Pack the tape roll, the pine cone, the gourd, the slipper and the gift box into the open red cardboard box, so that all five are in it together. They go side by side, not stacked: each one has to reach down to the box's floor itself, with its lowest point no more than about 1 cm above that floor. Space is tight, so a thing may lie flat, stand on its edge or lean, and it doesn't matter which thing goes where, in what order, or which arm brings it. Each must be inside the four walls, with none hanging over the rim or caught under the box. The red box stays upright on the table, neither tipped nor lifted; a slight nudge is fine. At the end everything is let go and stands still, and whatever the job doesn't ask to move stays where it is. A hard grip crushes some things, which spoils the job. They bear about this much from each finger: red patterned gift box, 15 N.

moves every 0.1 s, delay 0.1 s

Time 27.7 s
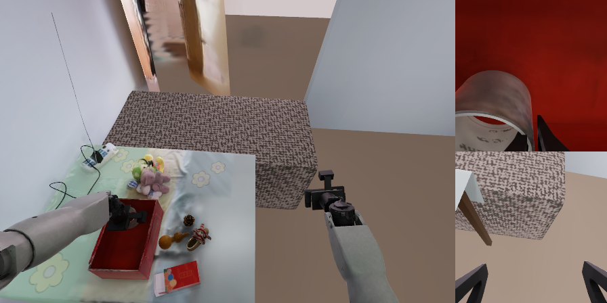C551 R590691358508565576599486502089e582651209 L396736338497600501503501400008e391605260 E500551

L498505504
R500498500 L500500503
L502498501500500499519e502502498
L501498501500500499519
L499499499499500500512
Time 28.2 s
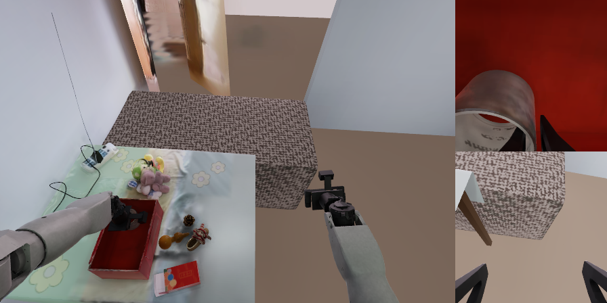C551 R590691358508565576599486502089e582651209 L396738340498600501504501400019e394608261 E500551

L498500496
R500498500
L502498502
L501498501
L499487502
